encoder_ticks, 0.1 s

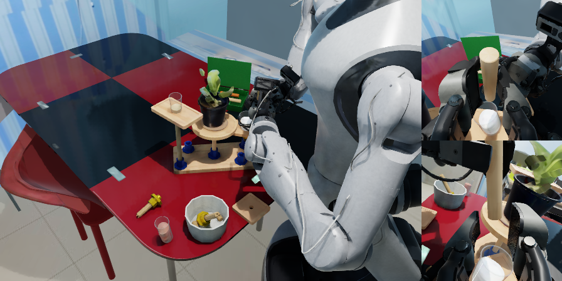R joints -25 0 -42 -117 -60 26 -66, 222 -203 224, 60 78 18, 69 -61 38, 31. L joints 63 -65 -23 -111 74 -19 8, 217 -173 277, 3 -99 12, -99 -5 -16, 15. Camera 308 780 851, 5 -77 -63, -100 -7 0
1766,2053,1575,715,1365,2347,1296,31,2767,1312,1781,789,2885,1832,2144,15

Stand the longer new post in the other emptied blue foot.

1750,2108,1561,726,1363,2317,1269,32,2767,1312,1781,789,2885,1832,2144,0
